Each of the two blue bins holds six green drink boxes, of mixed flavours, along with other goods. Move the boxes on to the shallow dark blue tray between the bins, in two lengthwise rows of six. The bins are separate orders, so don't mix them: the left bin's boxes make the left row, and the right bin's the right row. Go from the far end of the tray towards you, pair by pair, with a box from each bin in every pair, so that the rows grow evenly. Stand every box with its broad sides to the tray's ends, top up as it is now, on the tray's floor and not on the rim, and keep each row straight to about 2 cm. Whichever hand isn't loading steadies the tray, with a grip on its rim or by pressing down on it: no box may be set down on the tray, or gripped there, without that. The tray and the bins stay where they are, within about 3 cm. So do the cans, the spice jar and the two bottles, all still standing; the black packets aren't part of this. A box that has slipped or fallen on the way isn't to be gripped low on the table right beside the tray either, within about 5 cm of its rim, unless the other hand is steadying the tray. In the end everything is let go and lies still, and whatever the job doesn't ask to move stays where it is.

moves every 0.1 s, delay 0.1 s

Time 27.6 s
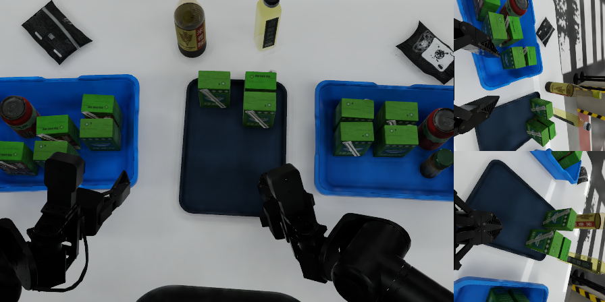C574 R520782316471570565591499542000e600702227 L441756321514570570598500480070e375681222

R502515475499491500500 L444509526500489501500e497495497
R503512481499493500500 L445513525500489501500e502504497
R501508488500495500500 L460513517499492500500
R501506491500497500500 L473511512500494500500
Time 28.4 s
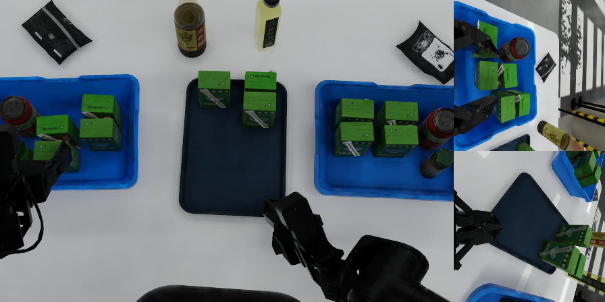C574 R521788307463571560585500553000e604700223 L418761332502570571600500497070e375681222

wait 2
R497507504 L499511501
R494513508 L499521501
R495512506 L500526499
R499509502 L501524499
R501509499 L504521499
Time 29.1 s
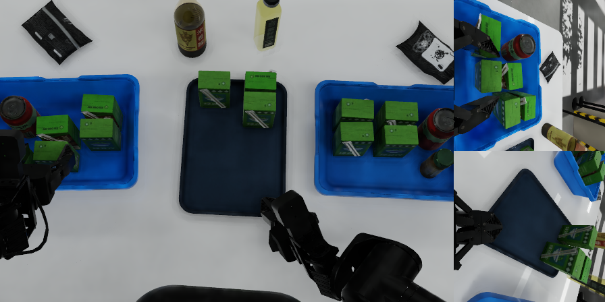C574 R520792309463571560585500553000e602702224 L418770332502570571600500497070e378686221

R500509498 L507520499
R501508495 L504512499
R502508493 L502504500
R502508493
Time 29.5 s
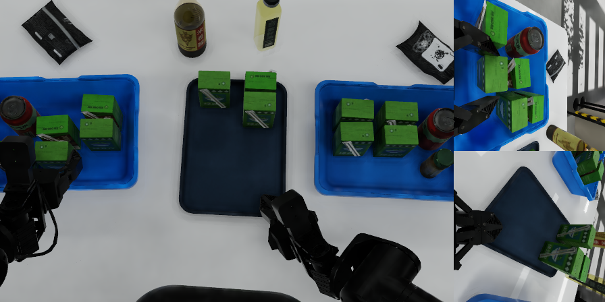C574 R520792310462569562585500553000e601702224 L419775332502570571600500497071e381690221

R502508493
R502508493
R502508493
R502508493
R502508493
R502508493 L500500499499501500474
R502508493 L500500499499501500474
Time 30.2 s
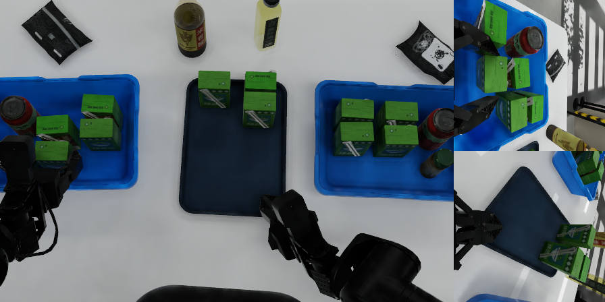C574 R520792310462569562585500553000e601702224 L419775332502571571600500497066e381690221

R502508493 L500499500500500500480
R502508493 L500499500500500500488
R502508493 L501487499500500500488
R502508493 L501475498500500500489
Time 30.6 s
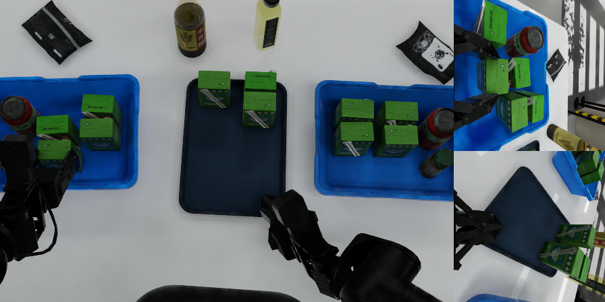C574 R520792310462569562585500553000e601702224 L420774331503572570600500497057e380688222

R502508493 L513457500
R502508493 L526448498
R502508493 L537445498
R502508493 L537445499
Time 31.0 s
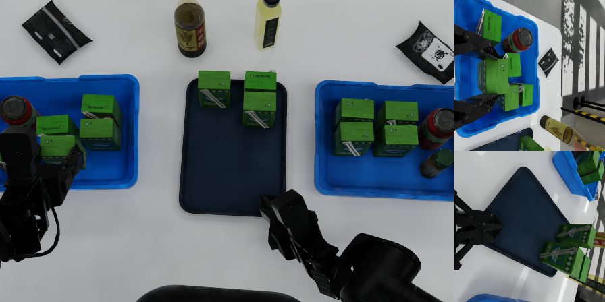C574 R520792310462569562585500553000e601702224 L428757329502572569600500497057e378685223

R502508493 L544451506
R502508493 L550458513503501500490e525534520
R502508493 L557475520e539545529
R502508493 L559487527
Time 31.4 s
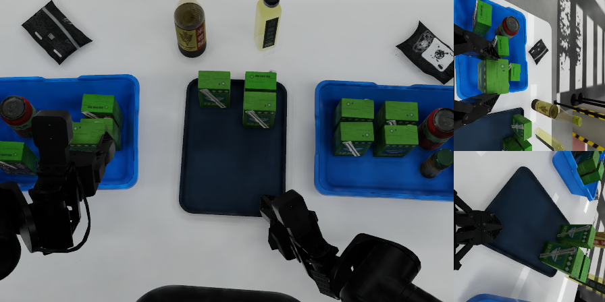C574 R520792310462569562585500553000e601702224 L448742332502571570600501496057e386693231

R502508493 L558495529501501499490
R502508493 L557497530
R502508493 L555498530
R502508493 L556500528
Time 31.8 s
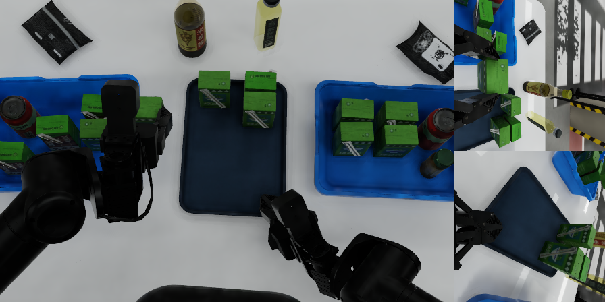C574 R520792310462569562585500553000e601702224 L472742344503571570600500495057e407706246

R502508493 L551514526
R502508493 L546528523500501501490
R502508493 L533544516e536508505
R502508493 L522552511e528508498
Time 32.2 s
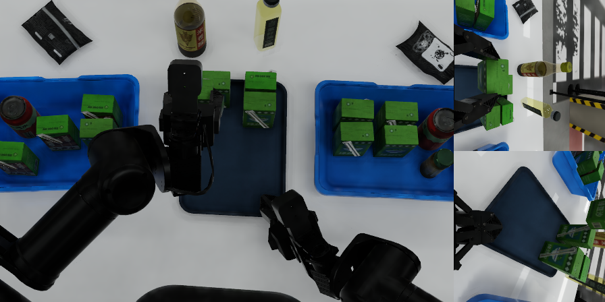C574 R520792310462569562585500553000e601702224 L492752354504570571600500494057e424709254

R502508493 L511551506
R502508493 L506542505
R502508493 L502529508
R502508493 L499522510
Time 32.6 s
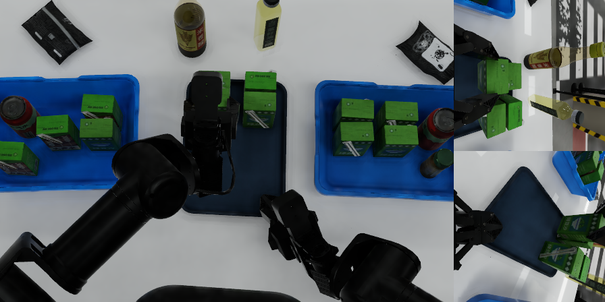C574 R520792310462569562585500553000e601702224 L496770356504571570600500494057e432711254

R502508493 L499514508
R502508493 L498509504
R502508493 L499503502
R502508493 L499499502e496498503
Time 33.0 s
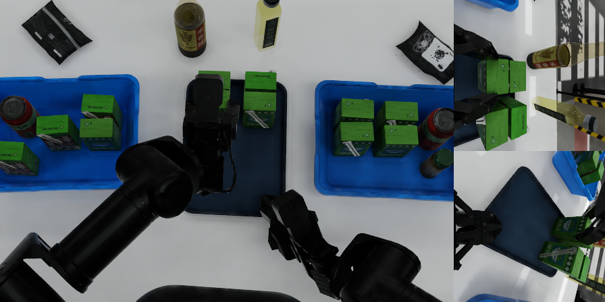C574 R520792310462569562585500553000e601702224 L495775357504571570600501494057e434711255

R502508493 L500498502e496498503
R502508493 L498498503
R502508493 L497498502
R502508493 L497498502
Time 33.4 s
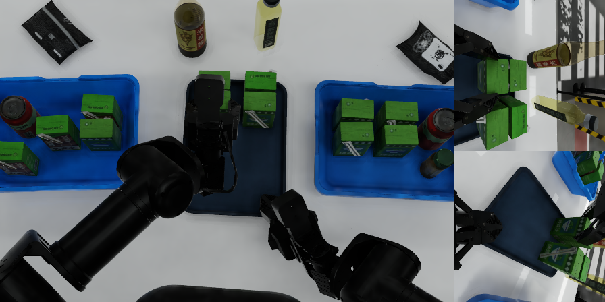C574 R520792310462569562585500553000e601702224 L496775357504571570600501494057e433711256

R502508493 L498498502
R502508493
R502508493
R502508493
R502508493
R502508493
R502508493 L500500500500500500516
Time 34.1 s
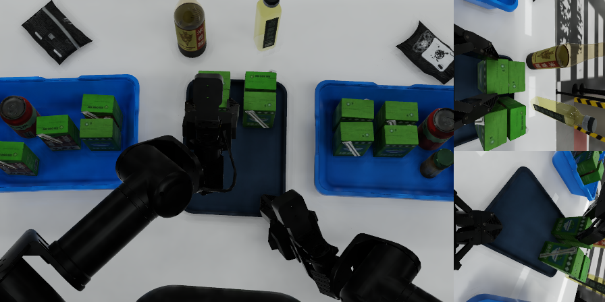C574 R520792310462569562585500553000e601702224 L495775358503571571600501495057e433711256

R502508493 L500500500500500500516
R502508493 L500500500500500500512
R502508493 L500501499500500500505
R502508493 L499493489
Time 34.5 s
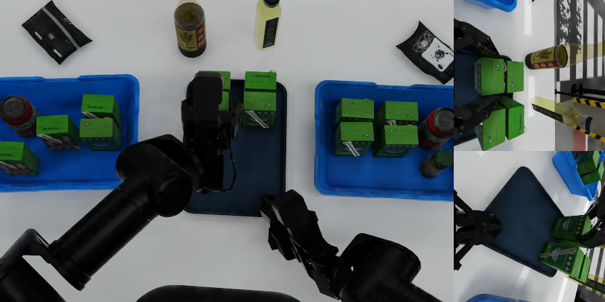C574 R520792310462569562585500553000e601702224 L496774358504570571600500495071e432711255

R502508493 L499485480e483501493
R502508493 L492474470e472501487
R502508493 L485466463
R502508493 L465477473
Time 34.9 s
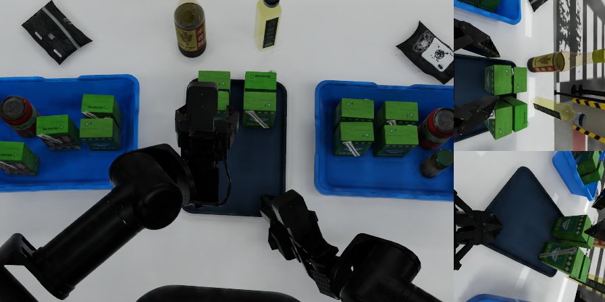C574 R520792310462569562585500553000e601702224 L491764347502571571600501495071e422710251

R502508493 L449490485
R502508493 L436496490
R502508493 L439496490
R502508493 L439496490e457481473
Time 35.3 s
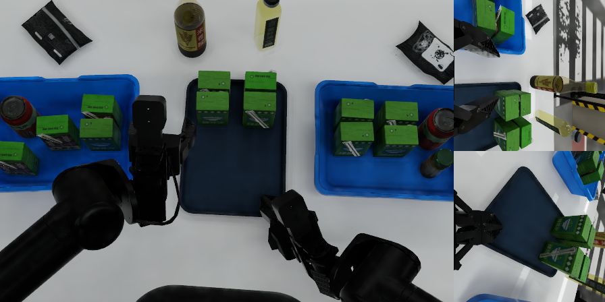C574 R520792310462569562585500553000e601702224 L467760342504570571600500495071e403705242

R502508493 L439496490e460478472
R502508493 L438498490
R502508493 L437497491
R502508493 L437497490
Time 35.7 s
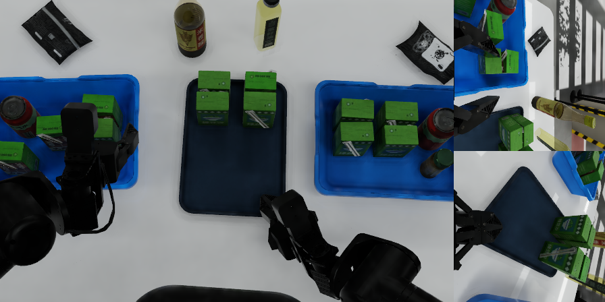C574 R520792310462569562585500553000e601702224 L442758339504570571600500495071e385692232

R502508493 L438498490
R502508493 L437499489
R502508493 L436500489
R502508493 L438507489e483459492
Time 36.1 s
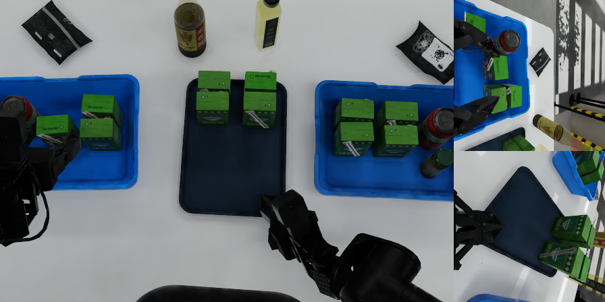C574 R520792310462569562585500552000e601702224 L416756335505570572600499494071e373674226

R502508493 L441514490e489467496
R502508493 L455516490
R502508493 L468514493
R502508493 L486509495
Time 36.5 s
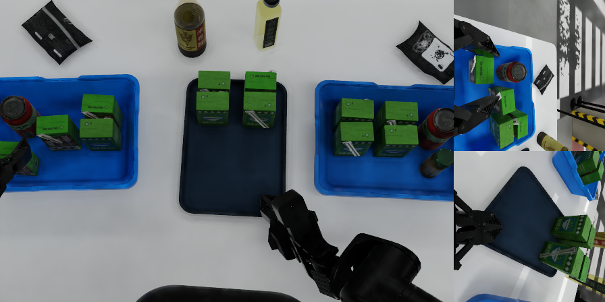C574 R520792310462569562585500552000e601702224 L398760333504570571600500494071e369663225

R502508493 L494504498
R502508493 L499502499
R502508493 L499502499
R502508493 L499502499
R502508493 L499502498
R502508493
R502508493
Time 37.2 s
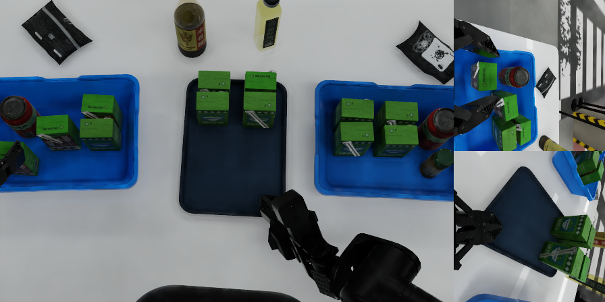C574 R520792310462569562585500552000e601702224 L397761332503570571600501495071e369664225

R502508493
R502508493
R502508493 L500510500
R502508493 L500521500500501500500
R502508493 L501525499
R502508493 L499522501
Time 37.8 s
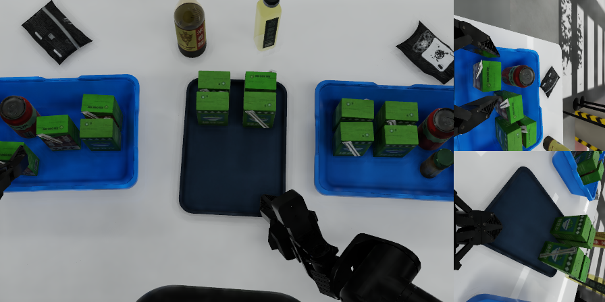C574 R520792310462569562585500552000e601702224 L397768332504571571600501493071e371671223

R502508493 L500520501
R502508493 L500518501
R502508493 L500510501
R502508493 L500503501
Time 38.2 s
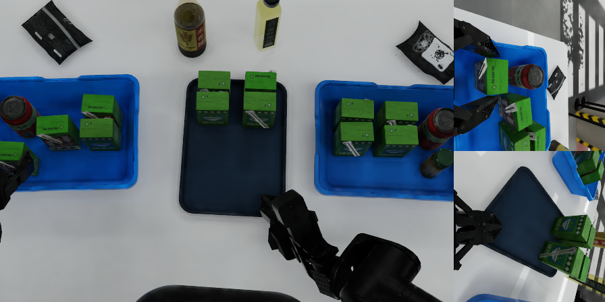C574 R520792310462569562585500552000e601702224 L397775332504571571600500494071e374678222

R502508493
R502508493
R502508493
R502508493
R502508493
R502508493
R502508493 L500499500500500500474
R502508493 L500499500500500500474
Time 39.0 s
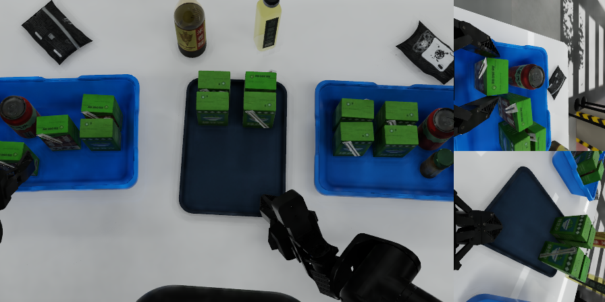C574 R520792310462569562585500552000e601702224 L397775332504570571600501494066e374678222

R502508493 L500499500500500500480
R502508493 L500500500500501500489
R502508493 L501487498500501500490
R502508493 L501474497500500500491
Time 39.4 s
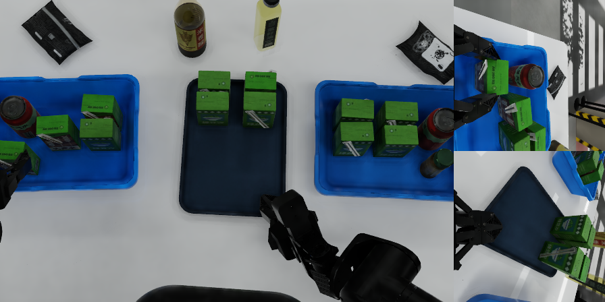C574 R520792310462569562585500552000e601702224 L397774331504571570600500493055e373674223

R502508493 L516456499501500500491
R502508493 L530447498
R502508493 L541445497
R502508493 L542447495
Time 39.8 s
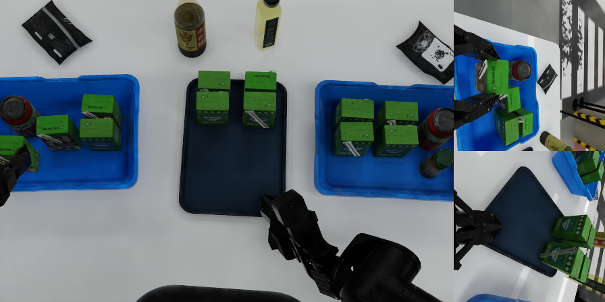C574 R520792310462569562585500552000e601702224 L405754330503571571600500495055e368660226

R502508493 L551458497
R502508493 L555469500
R502508493 L538480503e503502511
R502508493 L542482515504499498490e517456572
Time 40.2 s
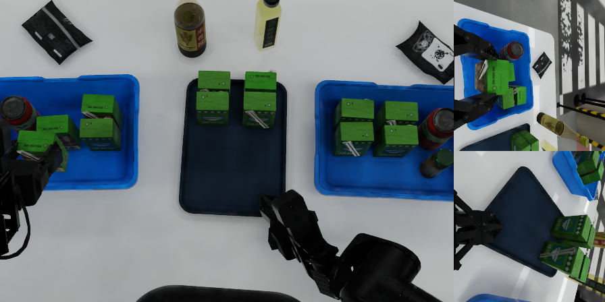C574 R520792310462569562585500552000e601702224 L424744328505572569600500493055e368658230

R502508493 L553489516e531439608
R502508493 L577494516e547438631
R502508493 L594493519e563433649
R502508493 L602491522502504501490e577426659
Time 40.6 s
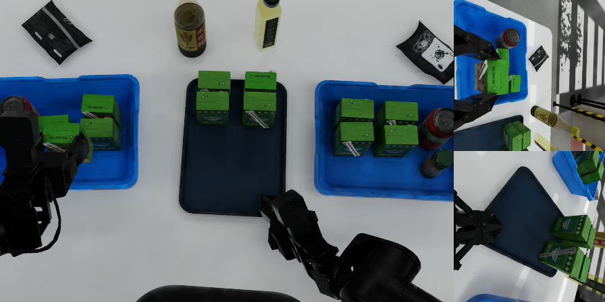C574 R520792310462569562585500552000e601702224 L438743331504572570600497498054e374666240

R502508493 L603491523502504503490e591420660
R502508493 L599492523502504506490e602419653
R502508493 L591494523503503509490e611422636
R502508493 L573506527504502513490e614439611
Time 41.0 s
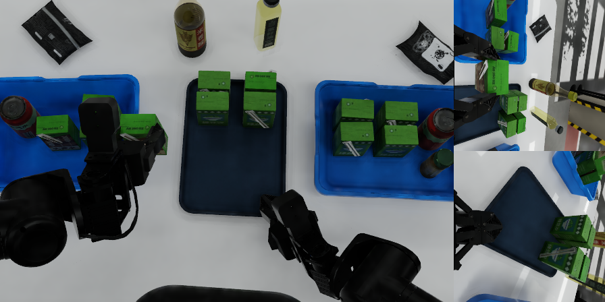C574 R520792310462569562585500552000e601702224 L475743333513573567599487495054e392666267

R502508493 L553517533507500515490e606465576
R502508493 L534534531507500510490e575506533
R502508493 L526552516502500502490
R502508493 L512553508
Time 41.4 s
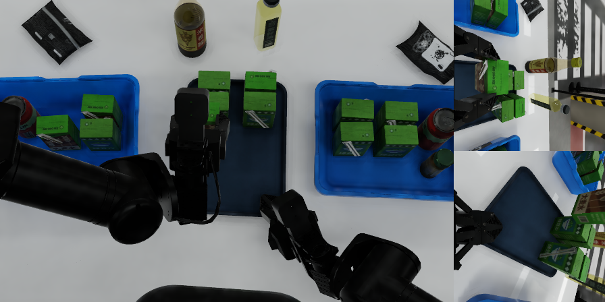C574 R520792310462569562585500552000e601702224 L492758343504571570600500494054e422662289

R502508493 L509541508
R502508493 L503530511
R502508493 L501524511
R502508493 L500516508
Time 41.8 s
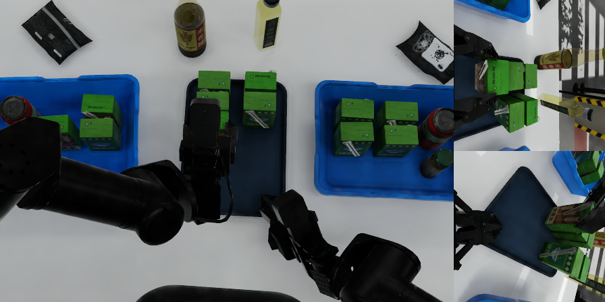C574 R520792310462569562585500552000e601702224 L495772346504571570600500494054e429673288

R502508493 L501510503e500513494
R502508493 L501504502e498509496
R502508493 L499500502
R502508493 L499499502
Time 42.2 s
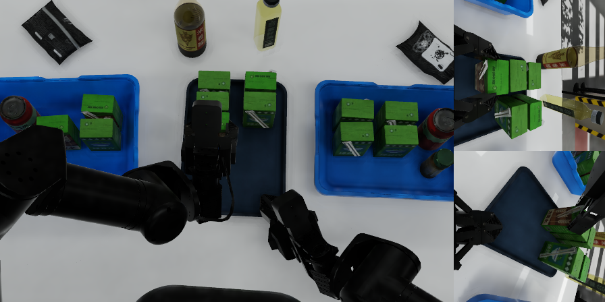C574 R520792310462569562585500552000e601702224 L495775346504571570600500494054e430677286

R502508493 L500499502
R502508493 L500499502
R502508493 L500499502
R502508493
R502508493
R502508493 L500499501501500500518
R502508493 L500499501500500500518
R502508493 L500500500500500500514
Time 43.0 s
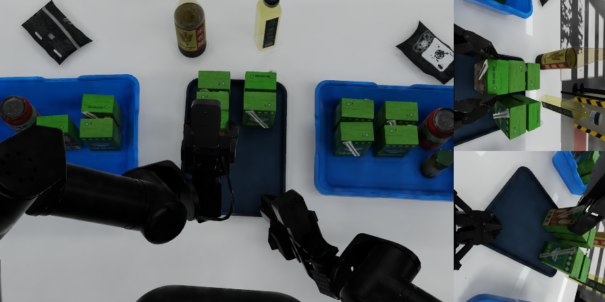C574 R520792310462569562585500552000e601702224 L495775347504571571600500495066e430677286

R502508493 L500500499500500500506
R502508493 L499492490
R502508493 L498483481
R502508493 L500481480e484495499
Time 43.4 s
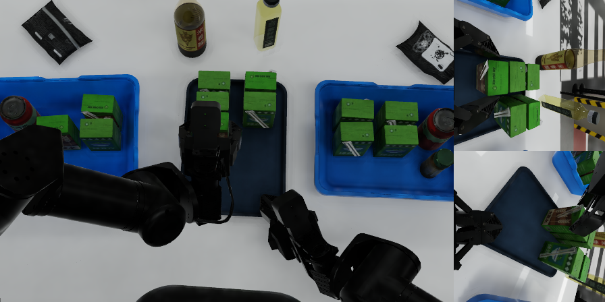C574 R520792310462569562585500552000e601702224 L494771343503570571600500495071e428676286

R502508493 L500483482e485498498
R502508493 L500492488
R502508493 L501498495
R502508493
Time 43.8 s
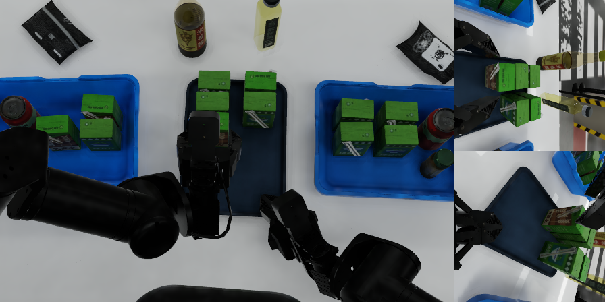C574 R520792310462569562585500552000e601702224 L495767339504571571600500494071e424675286

R502508493
R502508493
R502508493
R502508493
R502508493
R503496494498500499540 L500500495500502500460
R503484496498501499540 L500501491500505500460
R509463492499505499540 L499505484500508501460
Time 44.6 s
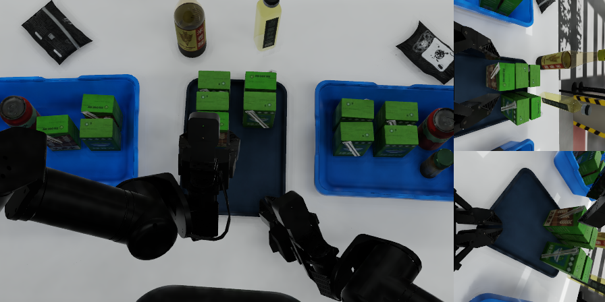C574 R521790309464571560585500552026e604700223 L495767337506570571600500491045e423674286

R514448485500509500540 L498506479500510501460
R517442485501510501533 L496511474499512500467
R517440489501510501522 L494514473499513500480
R526446505501511501510 L492519473499514501495
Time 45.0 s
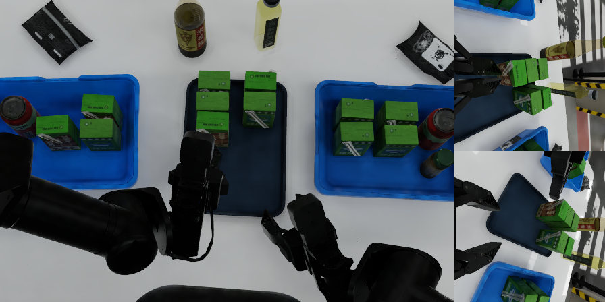C574 R529768303474571565593500538068e612692220 L494770328518570569597500475000e417674284

R533454518501512501500e514482496 L491521475499514501500e483505490
R540473536501513499500e506492501 L489523477499513501500e483507489
R541489545501512500500 L489525476499513501500
R543497552501511500500 L489524477500513501500
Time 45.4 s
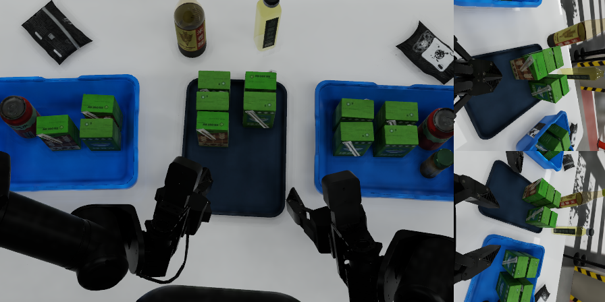C574 R544757315485571568598500521070e616687220 L492778318533570564589500455000e411675281

R543499552501511500500 L489524479500513501500
R541504550501511499500 L490521482499510501500
R538509547501511499500 L491517486499508501500
R527510534500508500500 L494512490500506501500
